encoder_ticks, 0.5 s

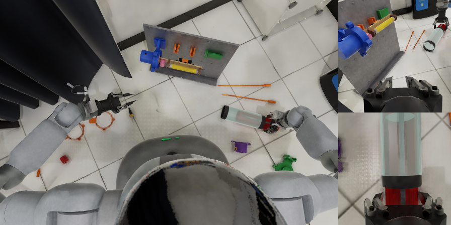R joints -58 28 -12 64 -4 -4 -42, 256 -537 26, 4 8 -100, 95 -33 1, 75. L joints 57 -21 10 -100 -28 -9 32, 384 167 286, 34 -77 -54, -94 -29 -17, 29. Camera 123 19 1268, 18 -1 -98, -6 -100 0
1390,2368,1913,2772,1999,1999,1570,75,2698,1811,2158,910,1729,1949,2414,29

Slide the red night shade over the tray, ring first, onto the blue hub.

1391,2369,1913,2771,1999,1999,1570,29,2698,1811,2158,910,1729,1949,2414,29
